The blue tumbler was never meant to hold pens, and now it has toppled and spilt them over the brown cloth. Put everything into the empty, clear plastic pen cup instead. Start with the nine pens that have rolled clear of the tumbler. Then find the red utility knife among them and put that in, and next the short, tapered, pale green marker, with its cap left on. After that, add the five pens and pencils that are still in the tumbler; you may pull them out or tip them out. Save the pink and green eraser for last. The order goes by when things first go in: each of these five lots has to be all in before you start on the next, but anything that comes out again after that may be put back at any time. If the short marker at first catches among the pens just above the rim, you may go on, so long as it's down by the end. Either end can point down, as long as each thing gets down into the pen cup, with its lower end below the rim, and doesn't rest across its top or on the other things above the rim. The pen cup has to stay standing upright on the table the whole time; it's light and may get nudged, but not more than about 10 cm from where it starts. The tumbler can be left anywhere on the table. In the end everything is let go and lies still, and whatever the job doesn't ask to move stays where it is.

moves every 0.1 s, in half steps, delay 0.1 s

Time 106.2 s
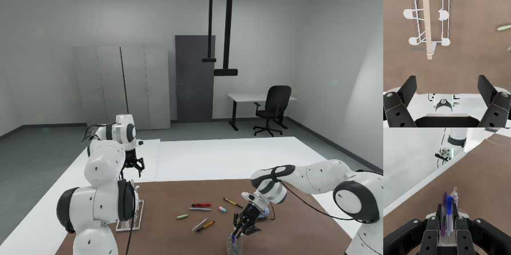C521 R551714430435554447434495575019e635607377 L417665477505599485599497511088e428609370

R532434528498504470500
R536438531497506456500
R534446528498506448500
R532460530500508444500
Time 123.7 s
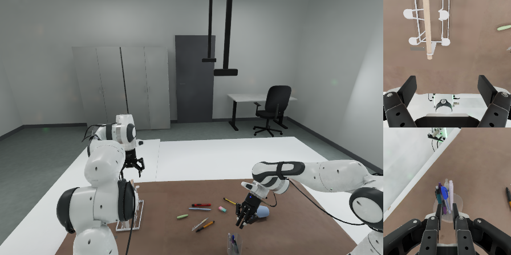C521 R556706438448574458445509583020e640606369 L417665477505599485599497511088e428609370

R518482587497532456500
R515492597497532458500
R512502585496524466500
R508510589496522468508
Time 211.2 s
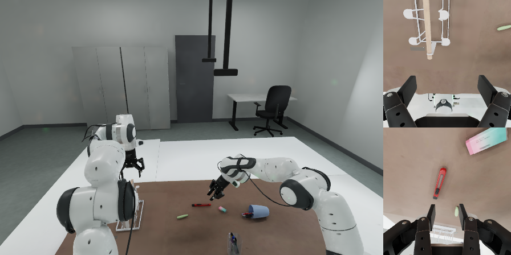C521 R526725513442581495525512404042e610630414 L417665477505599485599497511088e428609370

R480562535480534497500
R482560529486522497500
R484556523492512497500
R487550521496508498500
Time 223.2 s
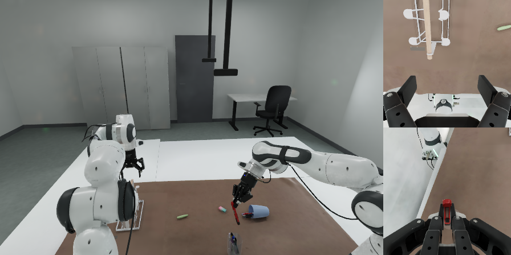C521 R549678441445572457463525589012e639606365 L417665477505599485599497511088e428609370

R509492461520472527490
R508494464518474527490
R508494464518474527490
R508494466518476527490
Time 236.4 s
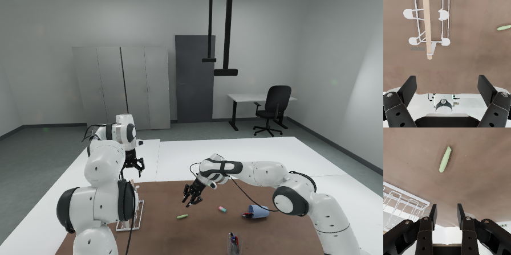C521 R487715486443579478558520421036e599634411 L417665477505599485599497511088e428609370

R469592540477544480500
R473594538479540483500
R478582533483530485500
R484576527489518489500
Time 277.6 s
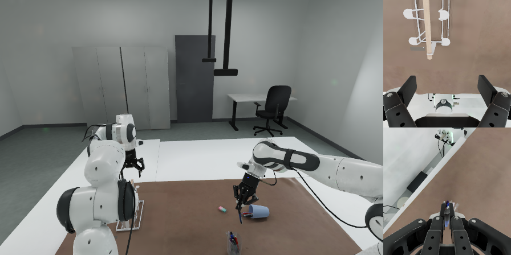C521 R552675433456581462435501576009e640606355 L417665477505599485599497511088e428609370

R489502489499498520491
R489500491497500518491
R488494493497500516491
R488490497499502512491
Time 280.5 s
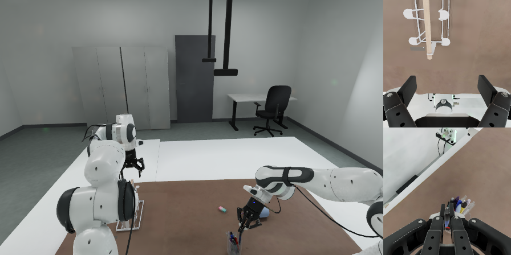C521 R555705427445573460433491574009e642606356 L417665477505599485599497511088e428609370

R490528505
R490528505
R490528505
R490530505
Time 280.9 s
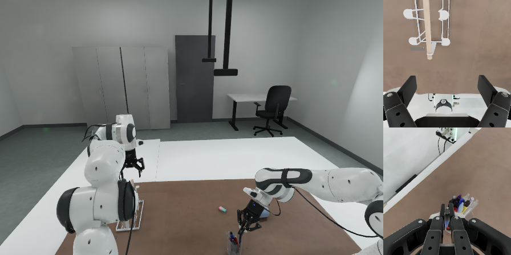C521 R555708427445573460433491574009e641606357 L417665477505599485599497511088e428609370

R490524505
R489518507496496500514
R489512507498496500512
R489510507498496500512
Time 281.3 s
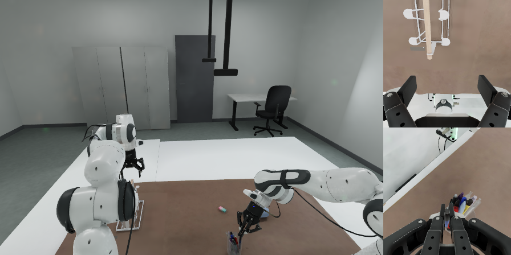C521 R555710427445573460433491574013e641606358 L417665477505599485599497511088e428609370

R489508507
R489508507
R489506509
R489504509
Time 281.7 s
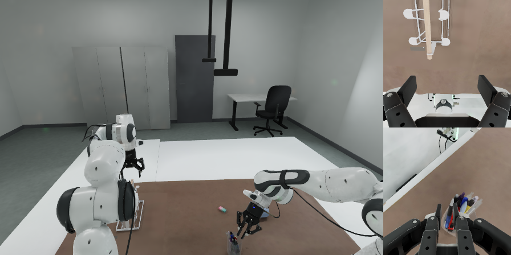C521 R555711426446573459432491573021e640606359 L417665477505599485599497511088e428609370

R491500511
R495498508
R500496504
R502496500
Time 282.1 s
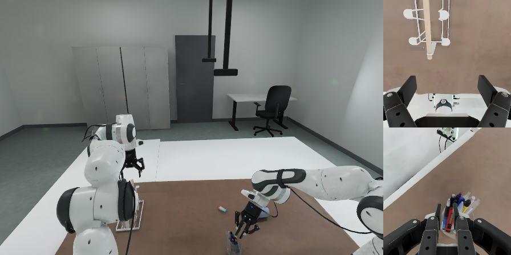C521 R553711428446573458432492573021e639605362 L417665477505599485599497511088e428609370

R504496498
R504498496
R504498496
R504498496
R504498496
R504498496
R504498496
R504498496
R504498496
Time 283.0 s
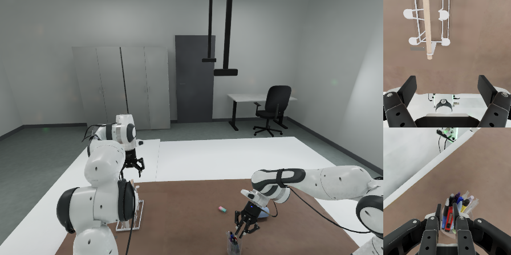C521 R553711428446573458432492573021e639605362 L417665477505599485599497511088e428609370

R504498496
R502498496
R502498498
R502498498
R502498498
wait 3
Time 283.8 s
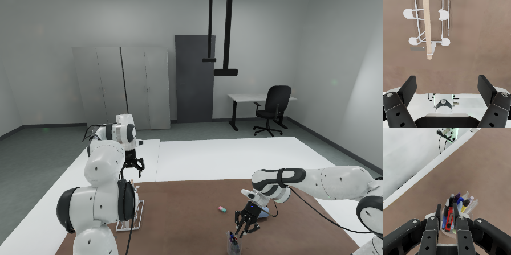C521 R553711428446573458432491573021e639606362 L417665477505599485599497511088e428609370

R502502498
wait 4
R508480507
R515458511
R523442522501506486500
R530432532502510470500
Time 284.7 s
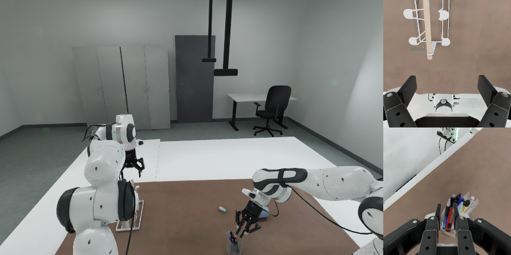C521 R555709428446573458432491573021e640606360 L417665477505599485599497511088e428609370

R529438544505512456500
R525448550505514450500
R522464560506516448500
R523476568506518446500
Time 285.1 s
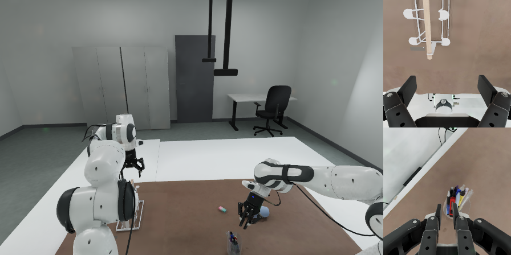C521 R559700432457583463436501577021e641606356 L417665477505599485599497511088e428609370

R525486580508518446500
R524494592508518448500
R521506602508518448500
R518516610508520448500
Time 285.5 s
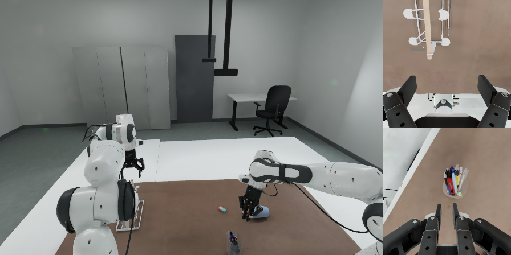C521 R565697440476593472446511583021e638606357 L417665477505599485599497511088e428609370

R518524616507520450500
R516530617507520450500
R506526593504514464500
R506530593506514466500
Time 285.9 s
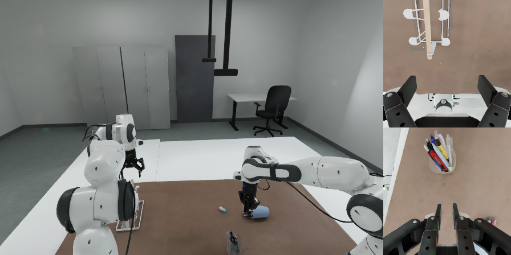C521 R570699453497598479458518589021e633606366 L417665477505599485599497511088e428609370

R509534597510514465500
R506528583508512468500
R506536587510514469500
R508542593512516465500
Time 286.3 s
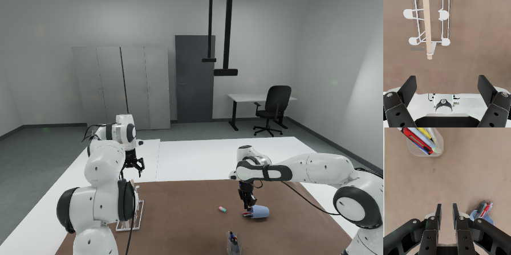C521 R574702463511598484467519593021e630607375 L417665477505599485599497511088e428609370

R504538582512512471500
R502548586512514469500
R504554590514514465500
R500548580514512471500
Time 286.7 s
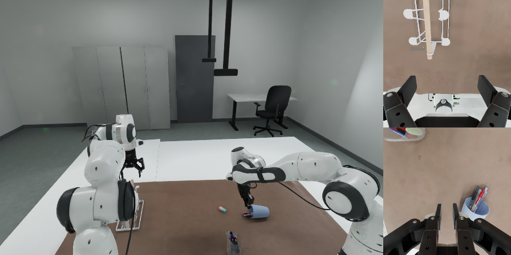C521 R578707472524596489477517596021e627609384 L417665477505599485599497511088e428609370

R496558582516512469500
R496564584518514465500
R493554570516512471500
R489564569518512467500
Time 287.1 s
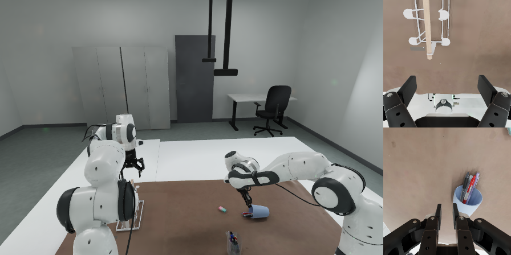C521 R582713481538592495486512598021e623612392 L417665477505599485599497511088e428609370

R493570574522514465500
R492556564518510471500
R488564559520510471500
R488562555520510469500
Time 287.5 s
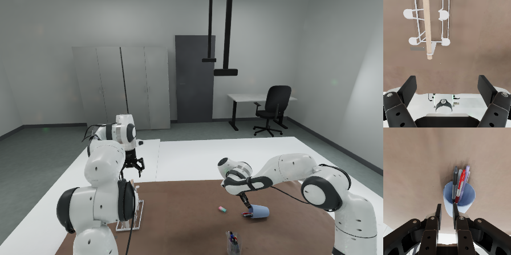C521 R584720487550586499494505600021e619617400 L417665477505599485599497511088e428609370

R488558551520508471500
R483558543516504477500
R479556537511502485500
R480550531509500489500
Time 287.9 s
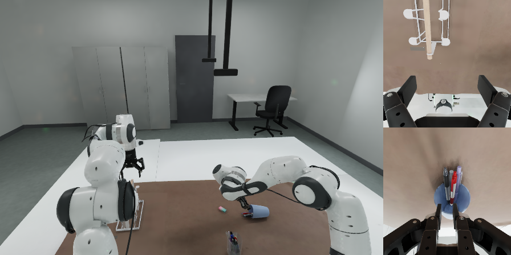C521 R585727491560580502499498600021e615621406 L417665477505599485599497511088e428609370

R482544529509500491500
R480540529509500493500
R480538527509498493500
R478540529509498493500
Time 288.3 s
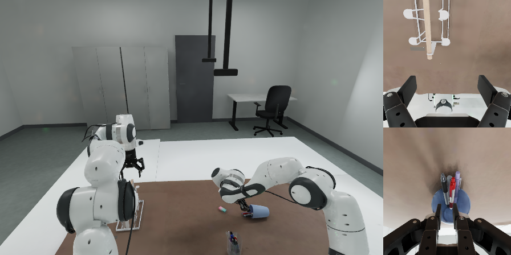C521 R586731492562579502500497600021e613624408 L417665477505599485599497511088e428609370

R478542529509496493500
R476540528508496495500
R476534528506496494500
R474530526506496496500
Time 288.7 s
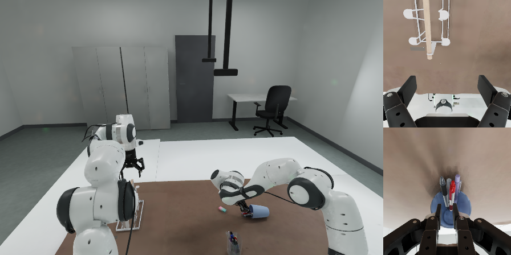C521 R586733492563578503501496600021e613625409 L417665477505599485599497511088e428609370

R474526526506496496500
R474524526506496496500
R476524526506496496500
R478524523504496496500
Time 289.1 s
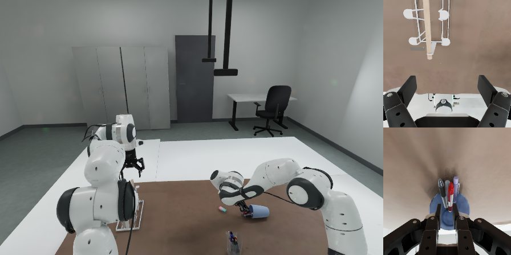C521 R585733493563577504500495600021e612626410 L417665477505599485599497511088e428609370

R485522515
R491514509
R500504504
R504496500
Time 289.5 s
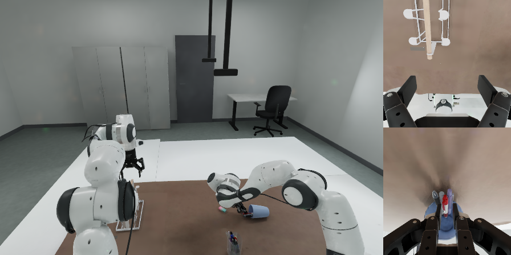C521 R583737495565576506499494600021e609629412 L417665477505599485599497511088e428609370

R504490498
R504492494
R504492494
R505494492
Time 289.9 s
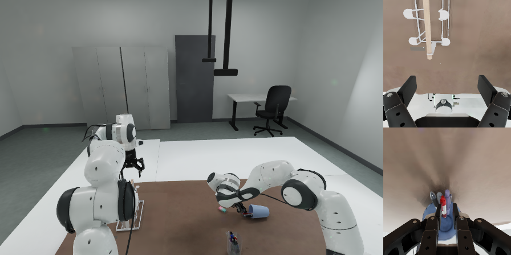C521 R583737496565576506499493600021e609629412 L417665477505599485599497511088e428609370

R505494492
R505494492
R505494492
R505496492
R505498492
R505500492
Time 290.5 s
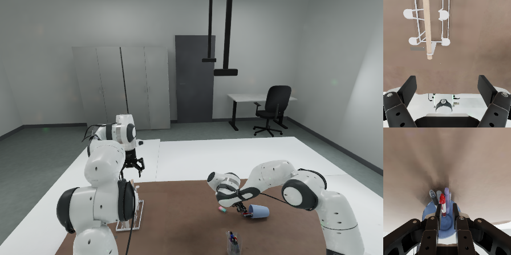C521 R583736496564576506499493600021e609629412 L417665477505599485599497511088e428609370

R502502494
R502502496
hold
hold
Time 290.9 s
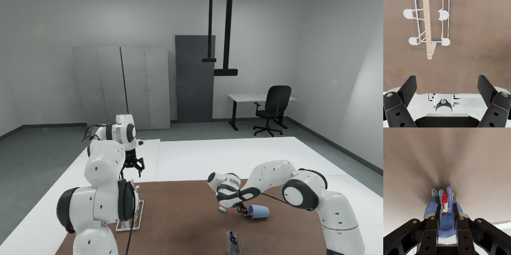C521 R583736495565576506499493600021e609628412 L417665477505599485599497511088e428609370

hold
hold
R500508500
R502514500
R502518500
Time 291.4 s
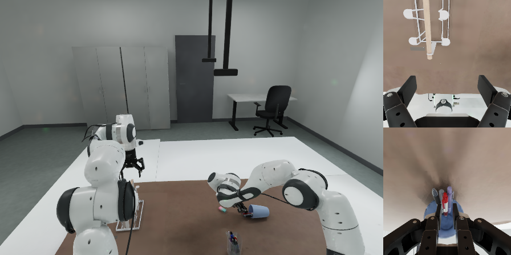C521 R584736495565576506499494600021e609628412 L417665477505599485599497511088e428609370

R502522500
R500524502
R500528504
R500524504
